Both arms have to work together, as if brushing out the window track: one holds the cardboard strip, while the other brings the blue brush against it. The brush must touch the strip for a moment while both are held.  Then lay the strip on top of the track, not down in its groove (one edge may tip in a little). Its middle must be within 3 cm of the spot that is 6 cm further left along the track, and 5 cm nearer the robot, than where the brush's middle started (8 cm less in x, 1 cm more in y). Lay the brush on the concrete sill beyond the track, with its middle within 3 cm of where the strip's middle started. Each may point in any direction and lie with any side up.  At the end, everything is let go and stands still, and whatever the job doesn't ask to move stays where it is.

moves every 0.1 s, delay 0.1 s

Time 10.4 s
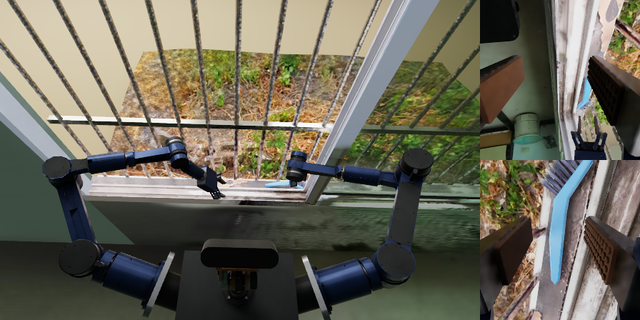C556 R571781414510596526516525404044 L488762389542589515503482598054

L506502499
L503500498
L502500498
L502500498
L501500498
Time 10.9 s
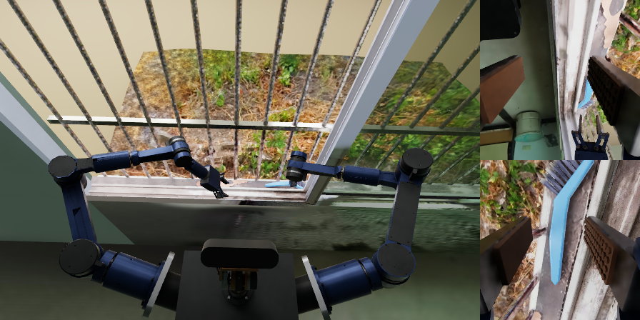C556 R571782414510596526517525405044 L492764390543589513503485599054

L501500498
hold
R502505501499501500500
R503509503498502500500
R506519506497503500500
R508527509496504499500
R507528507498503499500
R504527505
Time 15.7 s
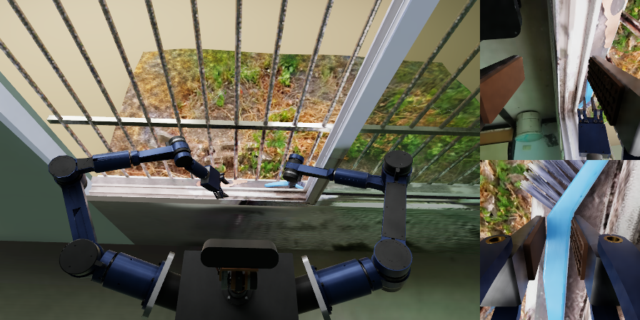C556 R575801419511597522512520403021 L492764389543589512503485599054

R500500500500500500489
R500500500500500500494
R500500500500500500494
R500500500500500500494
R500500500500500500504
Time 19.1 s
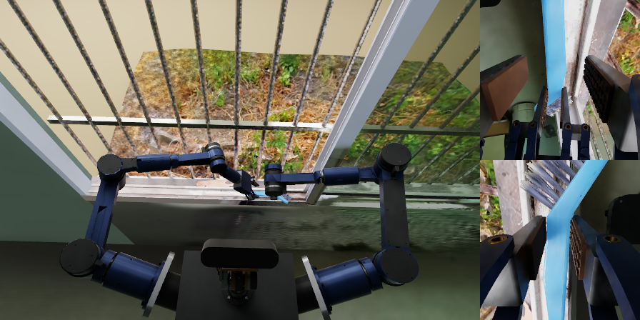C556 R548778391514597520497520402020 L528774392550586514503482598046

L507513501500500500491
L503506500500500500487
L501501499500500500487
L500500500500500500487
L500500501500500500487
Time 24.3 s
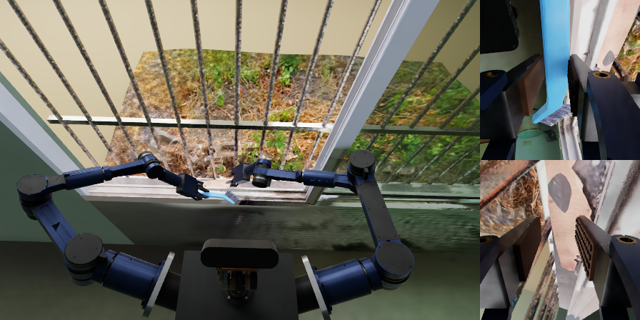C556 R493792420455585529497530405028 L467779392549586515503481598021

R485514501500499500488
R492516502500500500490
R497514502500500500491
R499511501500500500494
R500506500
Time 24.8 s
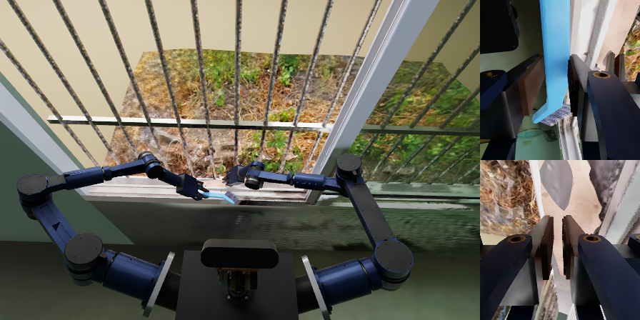C556 R488799421455585529497531405005 L467779392549586515503481598021

hold
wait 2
R500501501
R500502500
hold
R500502500
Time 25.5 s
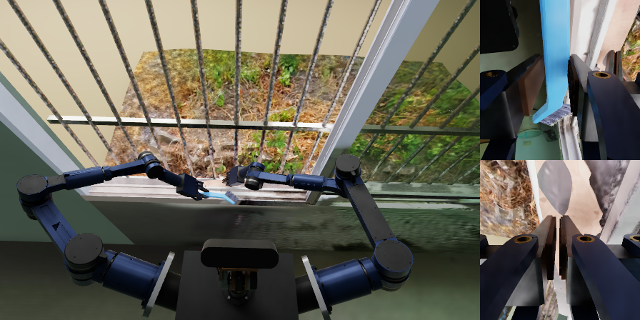C556 R488800422455585529497531405003 L467779392549586515503481598021

R500502500
R500502500
R500503500
R500500500
R500500500
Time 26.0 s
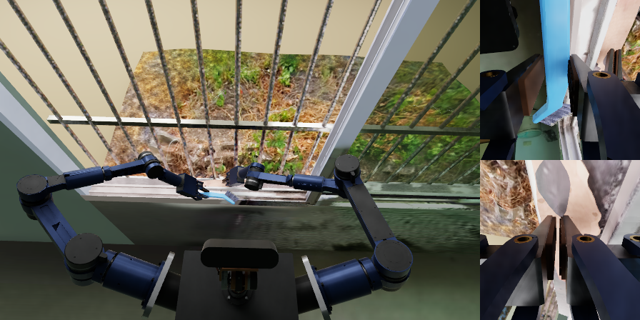C556 R487801422455584529497531405003 L467779392549586515503481598021

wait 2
R501500500
R502500500
R508501501500503500500
R513501500500507500500
R514501500500508500500
R512500500500505500500
R512500500
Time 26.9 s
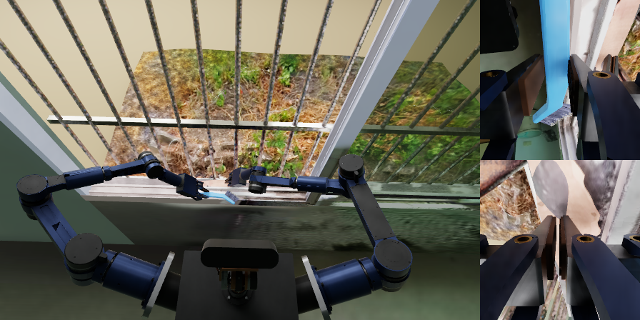C556 R492801421457584533488531406003 L467779392549586515503481598021

R514501501
R514501500
R514500500
R514500501
R515500501
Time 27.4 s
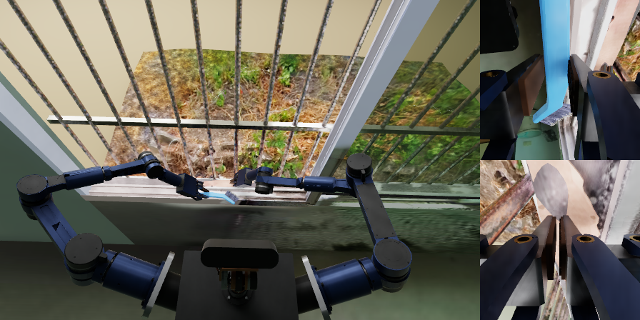C556 R498801421458584533487531406003 L467779392549586515503481598021

R515500500
R514501500
R514500500
R514500501
R515501501
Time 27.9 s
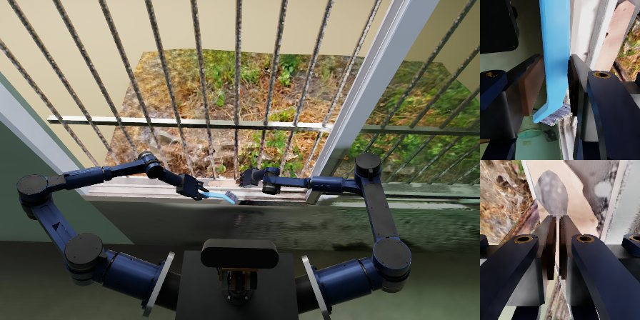C556 R506801421458584533487531406003 L467779392549586515503481598021

R514500500
R514500500
R515500501
R515501500
R514501500
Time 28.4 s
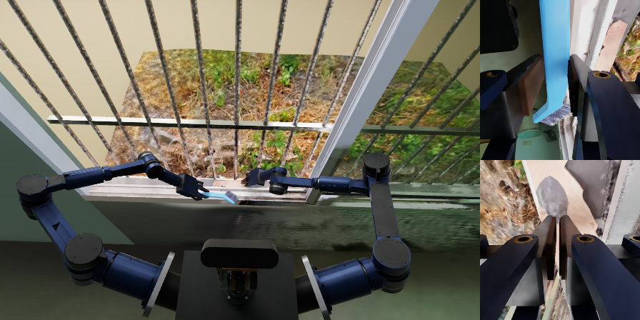C556 R513800421458584533487531406003 L467779392549586515503481598021

R514500500
R514500500
R515500500
R514500500
R514501501
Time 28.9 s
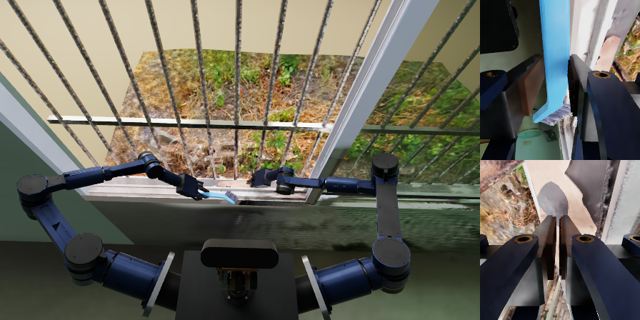C556 R520800420458584533487531406003 L467779392549586515503481598021

R514501500
R515501500
R514501500
R514501500
R514501500
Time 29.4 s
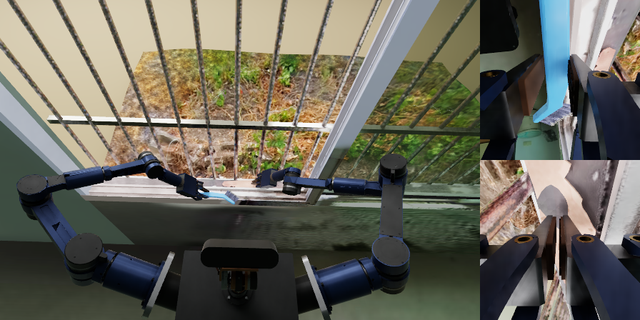C556 R528801420457584533487531406003 L467779392549586515503481598021

R515501500
R515500500
R514500501
R513500501
R512500500
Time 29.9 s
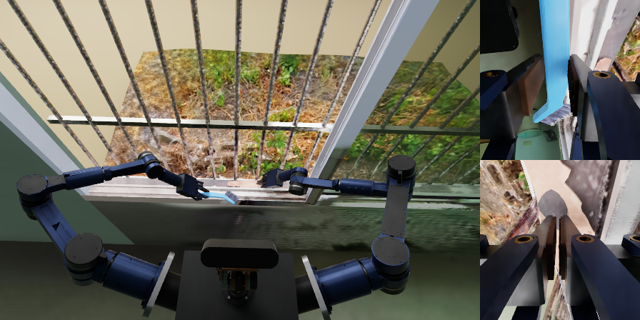C556 R535800420457584533487531406003 L467779392549586515503481598021

R512500500
R511500500
R509501500
R508501500
R508500500
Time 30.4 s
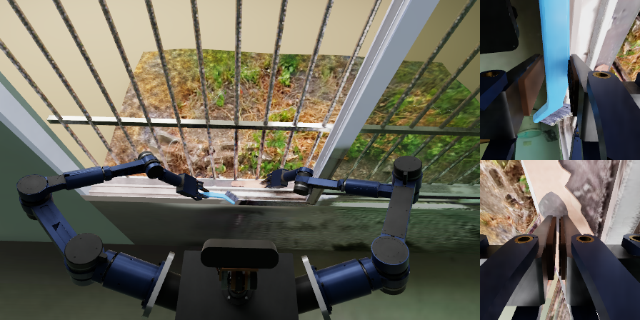C556 R540801419457584533487531406003 L467779392549586515503481598021

R507500500
R506500500
R505500500
R505501500
R505501500
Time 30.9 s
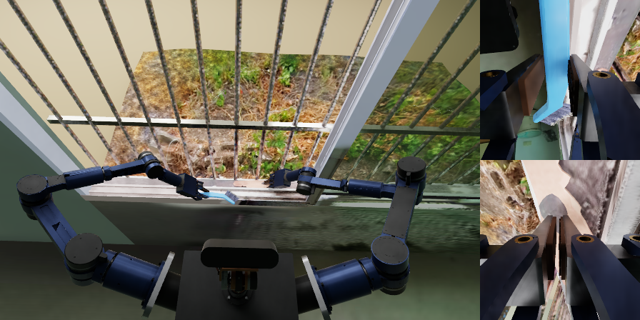C556 R543800419458584533487531406002 L467779392549586515503481598021

R505500500
R504500499
R503500499
R502495500
R501489500
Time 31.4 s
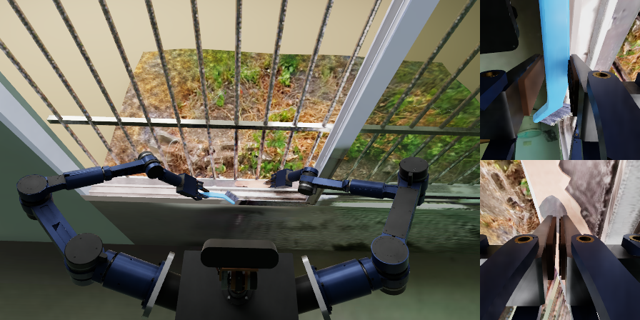C556 R545800419458584533487531406002 L467779392549586515503481598021

R500492501
R500499501
hold
R500502500
R500500500
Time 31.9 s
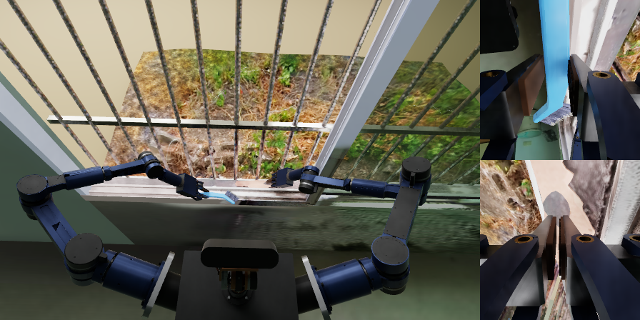C556 R546799419458585533487530406002 L467779392549586515503481598021

R500500500
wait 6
R500496499500500500507
R499493497500500500507
R498495498495500493524
R498497499490499486521
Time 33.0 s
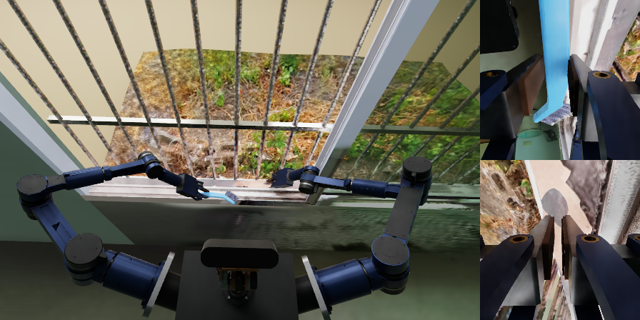C556 R546798419458585533487530406006 L467779392549586515503481598021

R493495501489499485522
R494497501488499483511
R494498501488499483512
R493499501489499484508
R494500500492499488508
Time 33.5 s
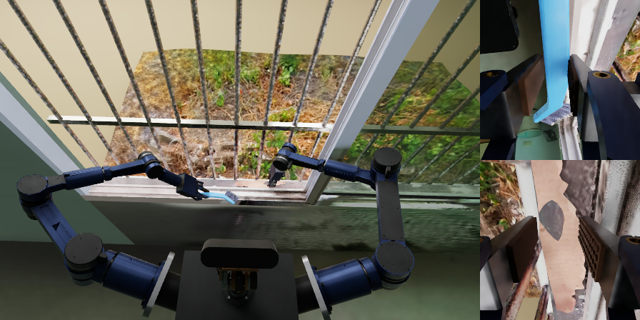C556 R547797419490599509494508400037 L467779392549586515503481598021

R494500499494500493505
R497500500497500497500
hold
hold
hold
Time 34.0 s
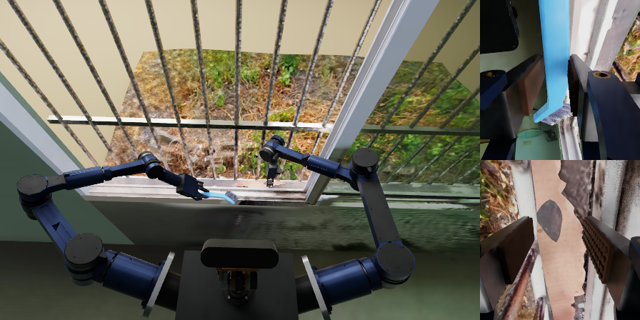C556 R546797419500600501495501400041 L467779392549586515503481598021

R504500500500498500500
R507501501500497500500
R511503503500497500500
R514504503500495500500
R512509502500496499505
R509512502500498499505
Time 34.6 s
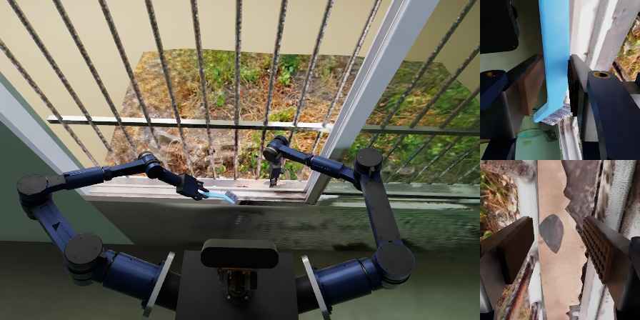C556 R550798420500600501502501400042 L467779392549586515503481598021

R505511501
R502509500
R500505500
hold
hold
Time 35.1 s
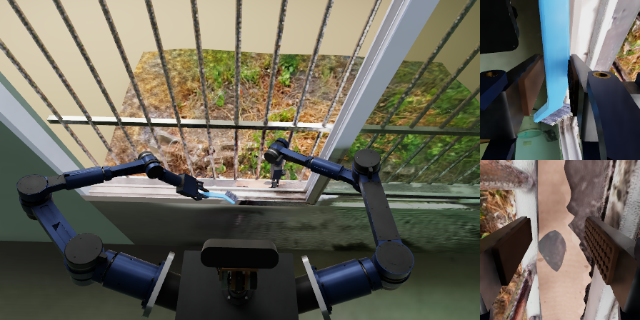C556 R552803420500600501503501400045 L467779392549586515503481598021

hold
R500501500
hold
R500502500
R500502500
R500502500
R500502500
R500500500
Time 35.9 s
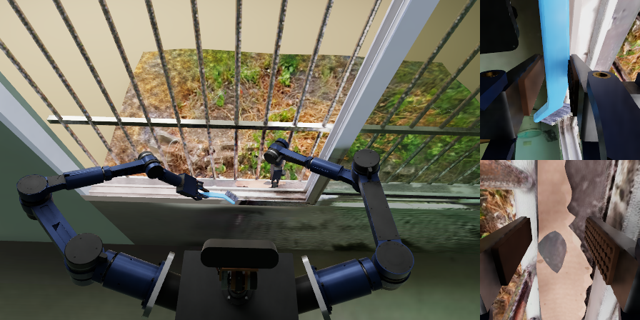C556 R552803420500600501503501400045 L467779392549586515503481598021

R500500500
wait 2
R500500500500500500495
R500499500500500500495
R500499500500500500495
R500500500500500500494
R500500500500500500494
R500500500500500500494
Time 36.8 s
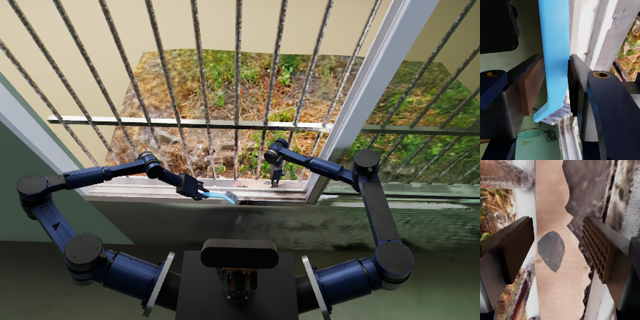C556 R552803420500600501504501400041 L467779392549586515503481598021

R500500500500500500495
R500500500500500500495
R500501500500500500507
hold
hold
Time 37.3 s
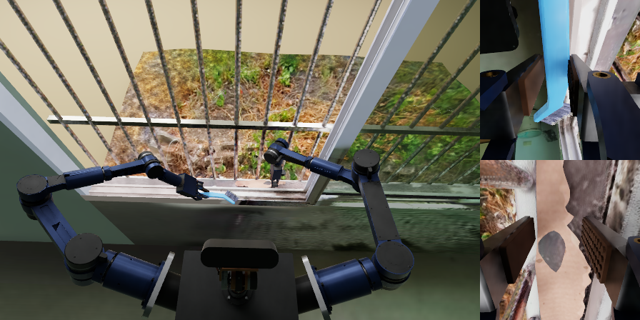C556 R552803420500600501504501400040 L467779392549586515503481598021

hold
R500497501
R500494503
R499487502502500502500
R497481501504500503500
R499478502503500502500 L501497501499499502500
R499476501 L502494503498497504500
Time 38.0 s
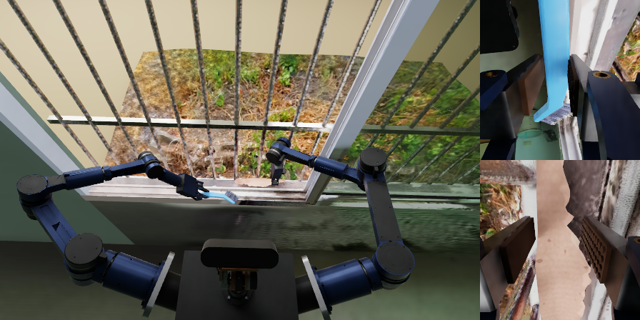C556 R551797420498600504504504400040 L467779391549586514502482598021

R499483489 L505488506495493507500
R498490478 L507483508492490511500
R500496472498505499500 L511482511492489512500
R502500471496510499500 L513484512492488513500
R502504474497507499500 L516490513494492510500
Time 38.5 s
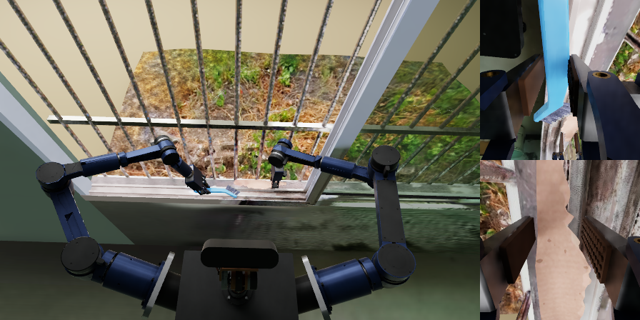C556 R550791412498600503500503400040 L469774394532594511489493599021

R502506477499504499500 L519496515497496506500
R502506484 L513506511498498503500
R503506492500500499500 L510513507
R502504497 L506513505
L504511503
